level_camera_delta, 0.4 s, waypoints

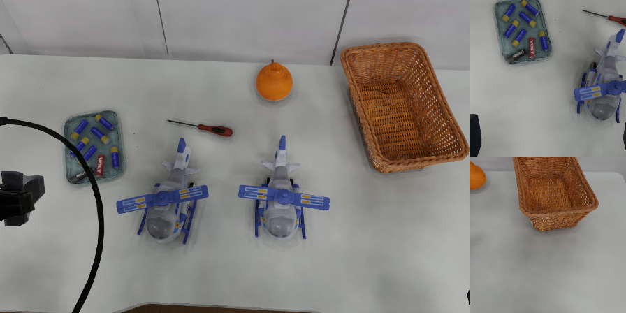R 311 455 78, 3 44 90, 100 -1 -3, 100. L -272 428 194, 9 80 60, 99 -12 1, 88. Camera 761, 0 88 48, 100 0 0

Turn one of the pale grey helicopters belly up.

L626512605478506494492
